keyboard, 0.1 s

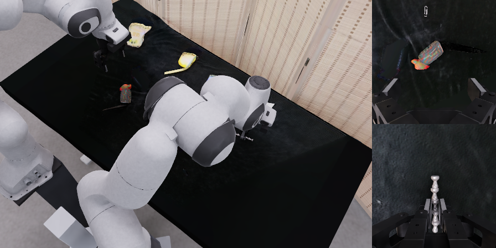R 233 1109 654, 0 100 0, -40 0 -92, 10. L -276 895 850, 0 100 0, -60 0 -80, 85. Camera 1130, 0 84 54, 100 0 0

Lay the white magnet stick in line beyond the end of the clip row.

R> r2 x10
